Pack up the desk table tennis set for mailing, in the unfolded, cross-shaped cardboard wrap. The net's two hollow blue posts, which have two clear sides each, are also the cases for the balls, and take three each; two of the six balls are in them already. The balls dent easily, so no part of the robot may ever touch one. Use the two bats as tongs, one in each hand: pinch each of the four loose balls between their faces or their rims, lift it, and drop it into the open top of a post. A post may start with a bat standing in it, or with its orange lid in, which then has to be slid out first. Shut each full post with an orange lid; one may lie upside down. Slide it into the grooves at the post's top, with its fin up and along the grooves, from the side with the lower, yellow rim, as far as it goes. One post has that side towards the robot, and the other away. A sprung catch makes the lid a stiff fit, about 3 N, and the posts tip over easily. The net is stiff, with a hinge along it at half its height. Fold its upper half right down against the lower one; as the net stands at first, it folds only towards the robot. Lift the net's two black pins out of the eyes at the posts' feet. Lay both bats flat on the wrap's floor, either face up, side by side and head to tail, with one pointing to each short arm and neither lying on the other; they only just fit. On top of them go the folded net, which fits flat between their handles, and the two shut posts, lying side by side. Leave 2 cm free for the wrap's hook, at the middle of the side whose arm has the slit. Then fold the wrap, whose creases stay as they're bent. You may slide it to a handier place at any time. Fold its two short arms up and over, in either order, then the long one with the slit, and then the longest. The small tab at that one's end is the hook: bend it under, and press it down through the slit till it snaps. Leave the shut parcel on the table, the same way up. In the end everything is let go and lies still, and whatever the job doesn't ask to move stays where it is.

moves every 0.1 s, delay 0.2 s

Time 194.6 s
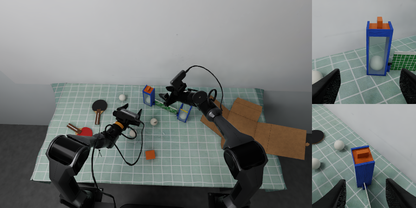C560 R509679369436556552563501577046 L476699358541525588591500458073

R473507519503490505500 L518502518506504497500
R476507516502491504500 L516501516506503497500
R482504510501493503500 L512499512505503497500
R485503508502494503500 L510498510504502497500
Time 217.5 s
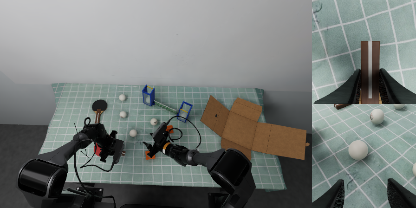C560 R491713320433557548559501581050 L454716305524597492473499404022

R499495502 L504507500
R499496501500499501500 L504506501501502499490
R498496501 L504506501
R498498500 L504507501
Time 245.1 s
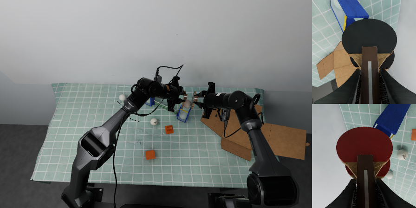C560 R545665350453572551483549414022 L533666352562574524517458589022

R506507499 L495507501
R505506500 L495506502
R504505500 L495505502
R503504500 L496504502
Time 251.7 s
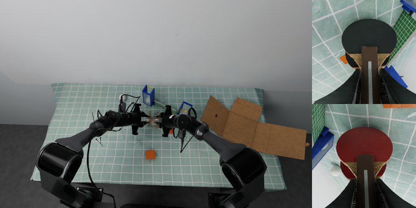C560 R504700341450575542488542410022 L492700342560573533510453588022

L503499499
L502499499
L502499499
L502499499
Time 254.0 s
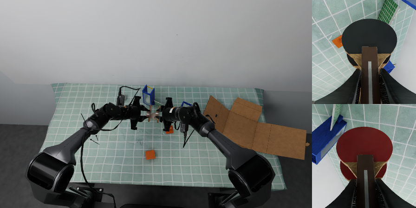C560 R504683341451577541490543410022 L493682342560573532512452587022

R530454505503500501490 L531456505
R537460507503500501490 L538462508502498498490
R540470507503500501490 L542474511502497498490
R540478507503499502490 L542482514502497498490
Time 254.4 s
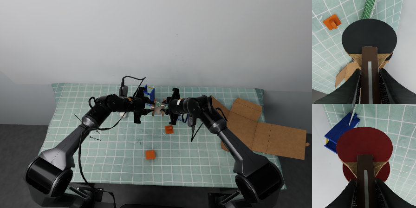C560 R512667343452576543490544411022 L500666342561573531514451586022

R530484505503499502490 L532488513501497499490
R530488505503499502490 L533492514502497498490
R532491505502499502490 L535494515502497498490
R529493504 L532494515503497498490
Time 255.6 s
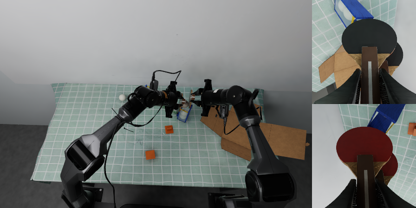C560 R541662349452574546489547413022 L530664346559574532513452587022

R505506499 L508499511504498497490
R505507499 L508498510504498497490
R504506499 L508496511504497496490
R502505499 L506494512504497496490
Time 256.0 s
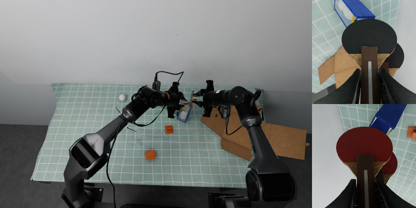C560 R543663349451574546490547413022 L532666346559575531514453587022

R500503499 L504492512504497496490
R499502499 L503491512505497496490
R499502499 L502491511505497496490
L502491511505497496490
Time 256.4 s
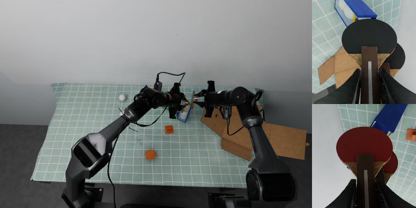C560 R545664349451574546490547412022 L533667346559575531514453587022

L502491510504498496490
L502492508503498497490
L501495506502499498490
L501496505
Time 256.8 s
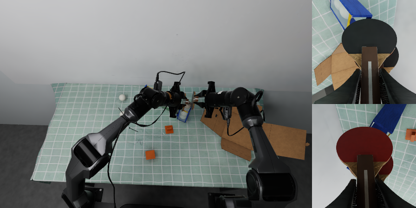C560 R545665349451574546489547412022 L533666348559573533512451586022

R498499499 L501497503
R498499499 L500498501
L500499500
hold
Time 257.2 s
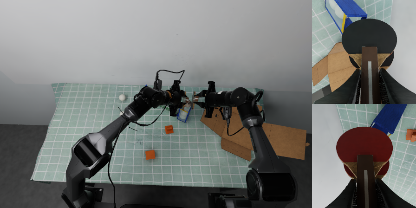C560 R545665349451574546489547412022 L533665349560572535511450586022

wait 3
R499504500 L501505499
R499508501 L501508500
R499510501 L501510500
R499507501 L501510500
R500504501 L499509499
R502502501 L497507499
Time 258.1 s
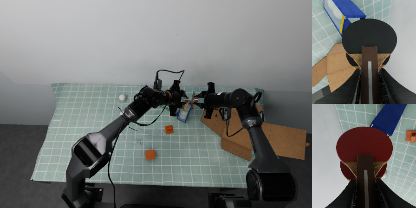C560 R545667349451574546489547412022 L533666350560571535511449585022

R505501500 L494506499
R508501500 L492505499
R510502500 L491503499
R509502499 L492501499
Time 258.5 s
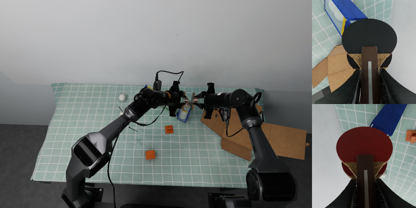C560 R545667349450573546489547413022 L533668350561572535511449585022

R507502499 L492500500
R507502499 L493501501
R507502500 L493502501
R507502500 L493502500
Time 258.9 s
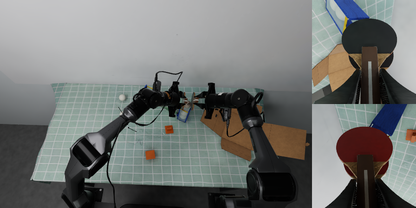C560 R545667349449573546489547413022 L533668349561571534511450586022

R506502500 L493502500
R506502500 L495502500
R505502501 L496502501
R505502501 L497502501
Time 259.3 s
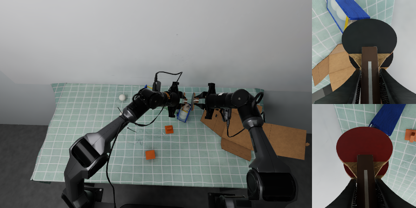C560 R546667348449573545489547412022 L532668349562571534511450586022

R503501500 L497502501
R502501500 L497501501
L498501501
hold
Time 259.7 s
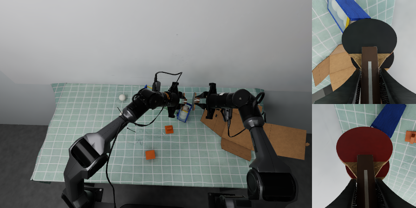C560 R547667349449573546489547412022 L532668349561571534511450586022

hold
hold
R489491502503496500490 L486495501
R478482503505492501490 L472489503500499501490
R481483503505493501490 L475489503
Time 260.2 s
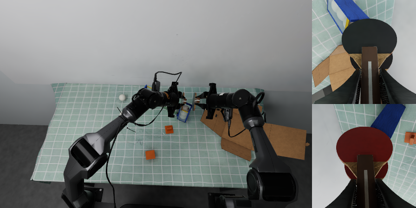C560 R547667349450573545490547412022 L531668349561572534511450586022

R472490503505491501490 L472493502499498500490
R465497504504490501490 L468500499
R457498505505488501490 L462505499498498500490
R454503506505489501490 L458505500
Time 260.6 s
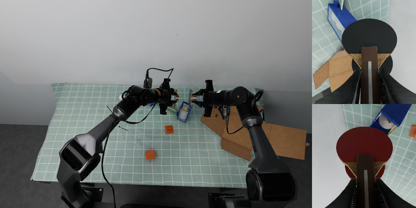C560 R541662349446571545497552415022 L522665351559572536511449585022

R454508505504490501490 L459505501500497499490
R455513504503491500490 L459505502500497499490
R456516502501493500490 L460506502500497499490
R457518501501494499490 L460507503500497498490
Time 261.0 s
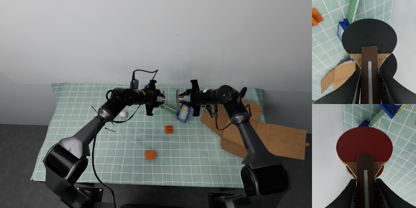C560 R527664349441570540509555417022 L507667351557574536509450586022

R458519501501496499490 L460507502500497498490
R459520500500497499490 L460508503501497498490
R459520500 L459507503501496498490
R458519500500499499490 L459507503501496498490
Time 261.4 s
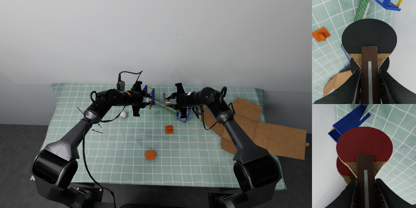C560 R513670348439571535516554418022 L493670351556574538507451587022

R457518501 L459508502502496498490
R456517502502501500490 L460509501502496498490
R457516502502502501490 L461510500502496498490
R456515504503502502490 L461513501502495497490
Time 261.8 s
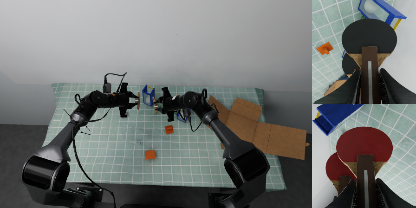C560 R500677347439572532520553418022 L478672352555573541502449586022

R456515506503503503490 L462516500502495497490
R456515508503503503490 L463518500502494497490
R457515509503503503490 L466520498501494498490
R461514509504503503490 L471521498500494498490
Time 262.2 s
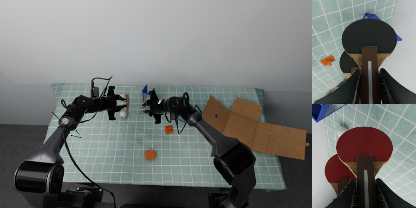C560 R486682347439571534518555418022 L464677352554571545497448585022

R466513508504503504490 L476519498500495498490
R471510508503503503490 L481516498500495498490
R479506507503502503490 L487512500500496498490
R482505505502502503490 L490511500499497498490
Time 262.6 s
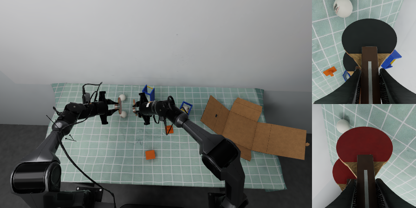C560 R475688349438569537516557419022 L454684351552570548492448585022

R485504504503501502490 L492510499499498499490
R485504504502501502490 L493511499499498498490
R486503504502501502490 L495511499498498498490
R487502504502501502490 L495510500498497498490
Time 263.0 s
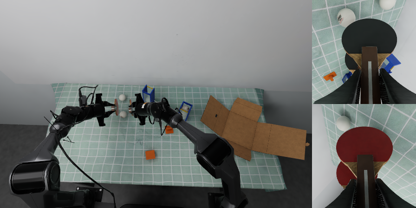C560 R471690350438568538514558420022 L450686350551570550490447584022

R488502503502502502490 L495510500498497498490
R488503503502502502490 L495511499498497498490
R489502503502501502490 L496510500498498498490
R491501503502501502490 L498508500
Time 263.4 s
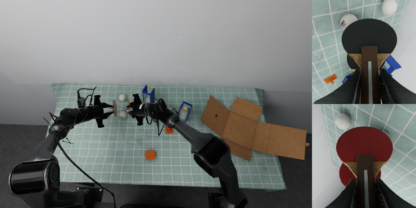C560 R468692351438568539513559420022 L448688350550570551488447584022

R494499503 L500506501
R495498502 L501505501
R495498502 L501504501
R495499502 L501504501
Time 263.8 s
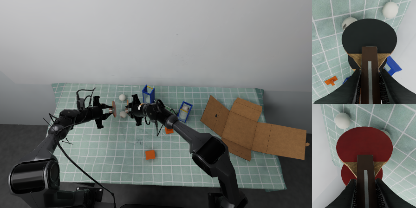C560 R467692351438567540513559420022 L447689349549570551488447584022

R496499502 L501504501
R498500501 L501502501
L500501500
hold
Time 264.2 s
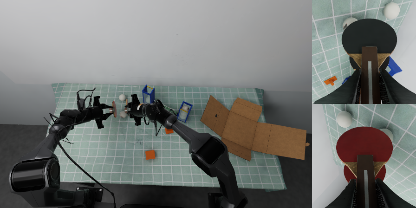C560 R466692352437566541512560421022 L448690350550570551486448585022

hold
hold
R500510500 L500510500
R500518500 L500518500
R500523500 L500522501
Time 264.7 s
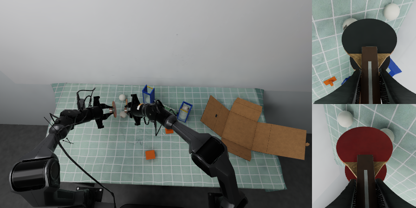C560 R465692352437566541511561421022 L447691350550570551486448585022

R500524499 L500520501
R500517498499499499490 L500512502
R498512498 L503508501
R496509498 L505506501
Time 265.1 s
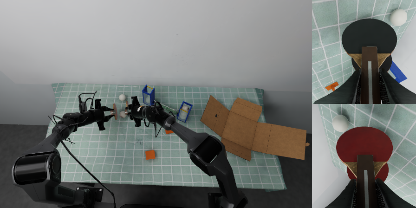C560 R465698352437566542512561422022 L447697350550570551485449585022

R495509498 L507507501
R494508498 L507507501
R493504498 L510505501
R492500498 L511502500
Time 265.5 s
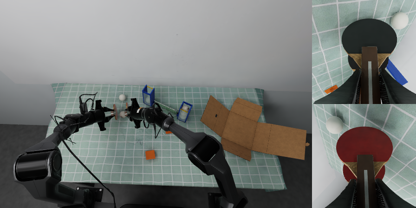C560 R464702352437567541513560421022 L447700351549570552484449584022

R493499499 L510501500
R496499500 L508500500
L505500499
L504500499
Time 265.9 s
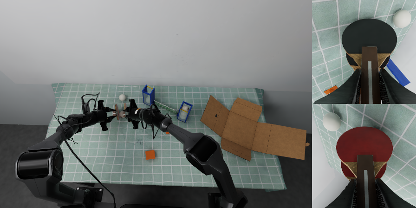C560 R462702351437566541512560421022 L449701351549570552485448584022

L504500499
L504500499
L504500499
L503500499
L503500499
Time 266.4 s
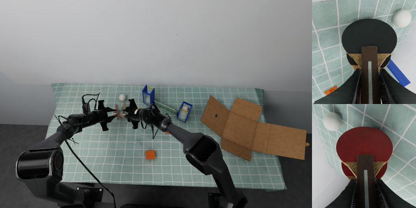C560 R462702351437566541512560421022 L450701351548570552485448584022

L503500499
L503500499
L502499499
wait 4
R499494499 L502494500
R499489498 L502489500
R499479498 L502479500
R499470498 L502468501
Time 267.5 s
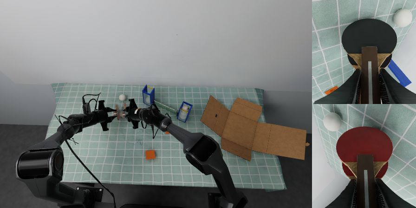C560 R462702351437566541513560421022 L450701351549571551485449585022

R499457498 L501455502
R499447498503500502490 L501448502
R500442497503500502490 L501444501
R500440497503500502490 L502444501
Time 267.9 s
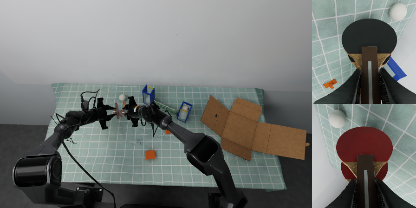C560 R462695352438568540513559420022 L450693350549571551485450585022

R505442499 L506446504
R510445502 L511447507
R518451508502500502490 L520452512
R525456513502500502490 L526456516
